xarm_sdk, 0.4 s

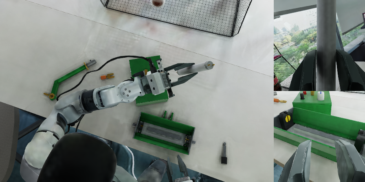R 134 -178 69, 85 50 -15, 50 -86 0, 27. L 348 -132 272, 54 -80 27, -73 -60 -33, 20. Camera 83 -81 889, 26 10 -96, 33 -95 -1
right.set_servo_cartesian([134.1, -177.5, 69.1, 179.0, -81.2, 31.2])
right.set_gripper_position(281)
left.set_servo_cartesian([348.1, -132.4, 272.3, -51.0, -64.9, 177.5])
left.set_gripper_position(202)

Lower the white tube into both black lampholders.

right.set_servo_cartesian([134.1, -177.5, 69.2, 178.9, -81.2, 31.3])
right.set_gripper_position(274)
left.set_servo_cartesian([311.6, -179.4, 195.7, -131.2, -74.7, 250.4])
left.set_gripper_position(66)
